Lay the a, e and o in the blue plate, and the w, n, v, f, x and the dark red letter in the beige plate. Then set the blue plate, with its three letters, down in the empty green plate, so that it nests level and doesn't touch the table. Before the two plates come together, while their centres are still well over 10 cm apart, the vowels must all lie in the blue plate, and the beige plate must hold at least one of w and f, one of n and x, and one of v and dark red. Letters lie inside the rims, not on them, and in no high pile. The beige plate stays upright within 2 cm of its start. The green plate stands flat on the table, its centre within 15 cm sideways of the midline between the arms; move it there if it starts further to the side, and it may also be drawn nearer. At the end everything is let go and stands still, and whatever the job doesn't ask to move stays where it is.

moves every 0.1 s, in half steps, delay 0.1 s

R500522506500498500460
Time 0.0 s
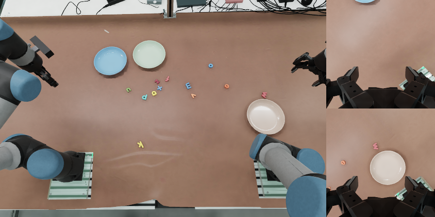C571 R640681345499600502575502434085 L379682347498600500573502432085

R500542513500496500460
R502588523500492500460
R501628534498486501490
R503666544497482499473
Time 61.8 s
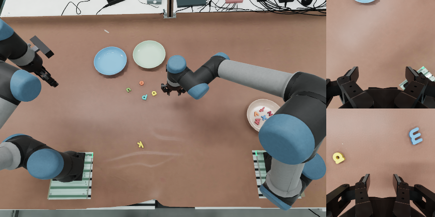C571 R508743357500600500600500499043 L379682347498600500573502432085

R257504551500434500500
R257504551500434500500
R263510549500434500500
R267516548499434498500
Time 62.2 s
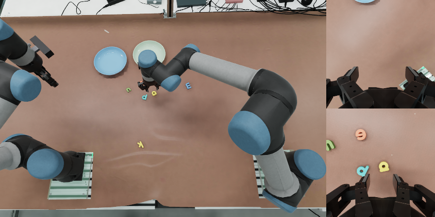C571 R479744364500600500597500526043 L379682347498600500573502432085

R302536539499440498500
R333554533499446498500
R386560519500460500500
R427562511500472500500
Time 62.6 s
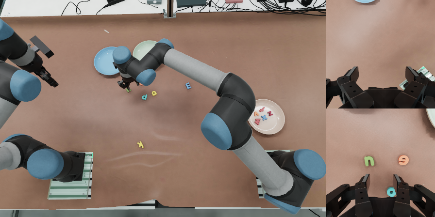C571 R452748370500600500586500551043 L379682347498600500573502432085

R459548504500482500500
R478532499500490500500
R489520498
R495512498
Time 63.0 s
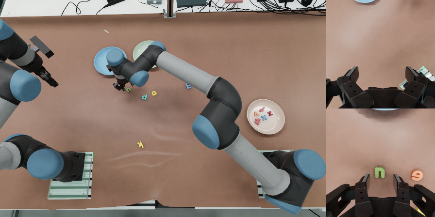C571 R447753371500600500582500557043 L379682347498600500573502432085

R497508497
R497504497
R497504499
hold
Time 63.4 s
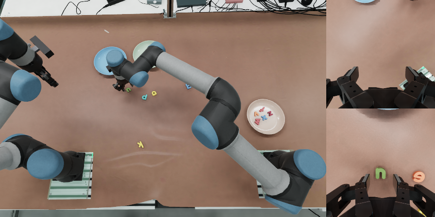C571 R447753371500600500582500557043 L379682347498600500573502432085

hold
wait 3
R502512499
R501526497
R501534497
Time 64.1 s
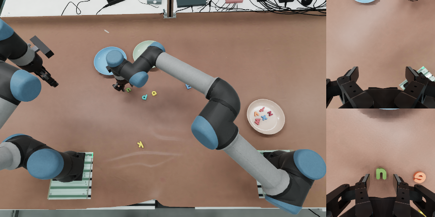C571 R446754371500600500582500558043 L379682347498600500573502432085

R501540497
R502534499
R500526500
R500518500
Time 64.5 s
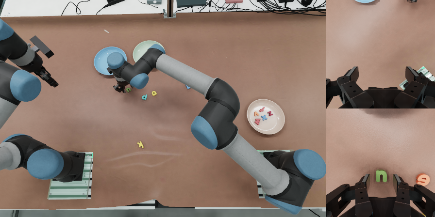C571 R447758371500600500582500558043 L379682347498600500573502432085

R500512500
R500506500
hold
hold
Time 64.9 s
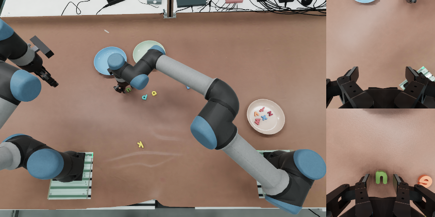C571 R447759371500600500582500558043 L379682347498600500573502432085

hold
R500500500500500500460
R500498500500500500460
R502498499500500500460
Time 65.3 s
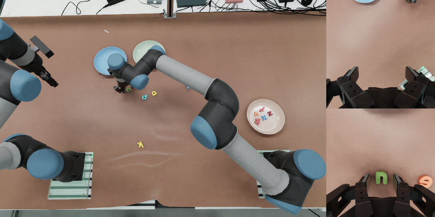C571 R447759371500600500582500558043 L379682347498600500573502432085

hold
R502498499500500500471
R500496500500500500479
R500496500500500500479
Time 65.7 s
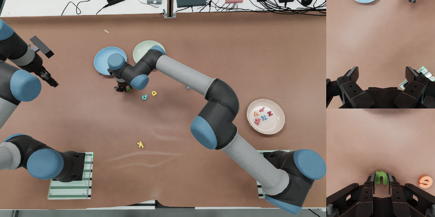C571 R447760371500600500582500558021 L379682347498600500573502432085

R500496500500500500479
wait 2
R502480499
R504462499500502500490
R529428492500506500490
R552396486500508500490
R604398470500512500490
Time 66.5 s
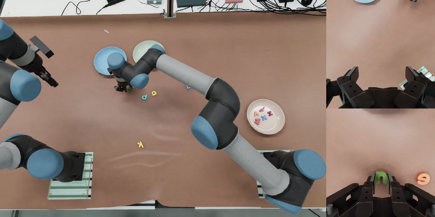C571 R448756370500600500582500557021 L379682347498600500573502432085

R649408459500516500490
R687434447501518502490
R712456441501518502490
R727474435501518502490
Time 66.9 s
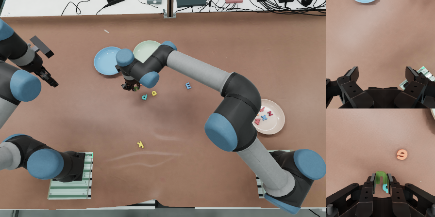C571 R463746366501600500585499552021 L379682347498600500573502432085

R733484433501518502490
R736490430501520502490
R736492430501520502490
R736494430501520502490
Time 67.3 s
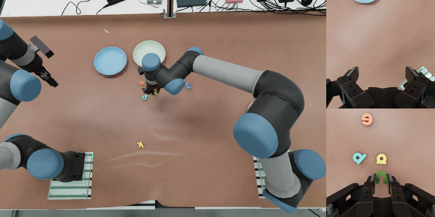C571 R490744358501600500589500546021 L379682347498600500573502432085

R734494431501520502490
R734496431500518500490
R734496431500518500490
R734496431500518500490
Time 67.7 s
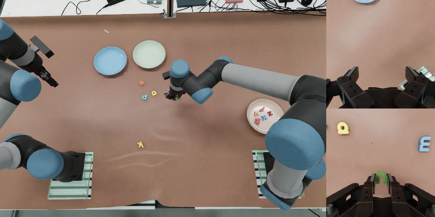C571 R519744350500600499592500538021 L379682347498600500573502432085

R734496431503518501490
R734498431503520501490
R732498432503520501490
R732498432503520501490
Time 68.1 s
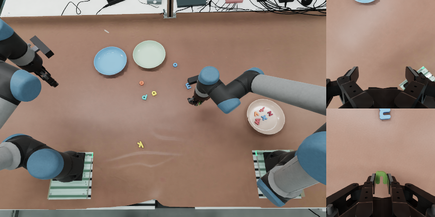C571 R551743340500600499595500530021 L379682347498600500573502432085

R732498432500518500490
R732500432500518500490
R732500430500518500490
R732500430502518499490
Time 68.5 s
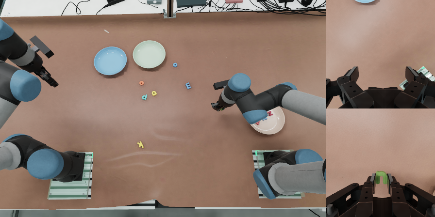C571 R575743333500600499597500523021 L379682347498600500573502432085

R731502428502518499490
R731504428502518499490
R729506427500518500490
R715528431500518500490
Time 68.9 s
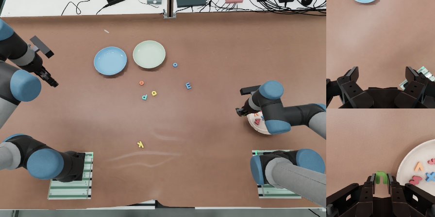C571 R604743325500600500599500516021 L379682347498600500573502432085

R700550435500520500490
R655574448500518500490
R604564464500514500490
R560548479502508499490
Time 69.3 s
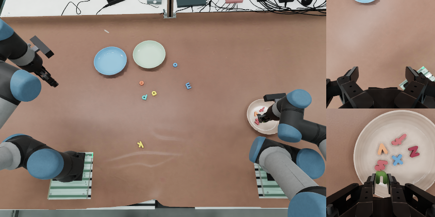C571 R630749317500600499600500507021 L379682347498600500573502432085

R532528489
R515514495
R508508497
R504504499
